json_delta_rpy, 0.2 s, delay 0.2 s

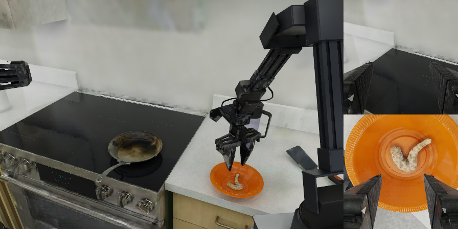R 356 -256 87, 2 1 -100, 38 -92 0, 48. L 303 314 443, 100 6 -3, 6 -100 0, 66. Camera -289 3 627, 88 -8 -48, -9 -100 0

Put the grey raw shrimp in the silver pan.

{"right": {"position": {"x": -0.2, "y": -0.6, "z": -2.0}, "rotation": {"roll": 0.0, "pitch": 0.1, "yaw": -0.1}, "grip": 0.75}}
